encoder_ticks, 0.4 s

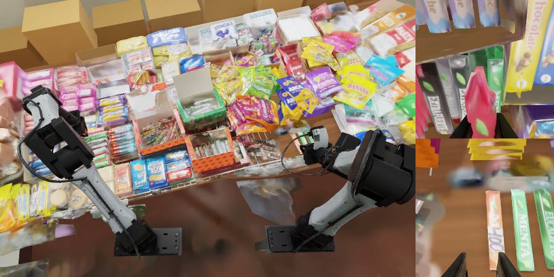R joints -31 107 31 19 -32 -34, 332 -339 75, 67 20 -71, 24 -97 -6, 24. L joints 38 143 122 -67 6 -65, 398 527 116, 10 -6 -99, 97 23 8, 18. Camera -44 38 922, 45 1 -89, -2 -100 -2
1693,3262,2403,2262,1689,1662,24,2481,3670,3439,1284,2119,1306,18

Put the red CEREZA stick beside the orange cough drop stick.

1823,2773,2349,1856,1804,1803,36,2438,3356,3150,1274,2108,1319,0
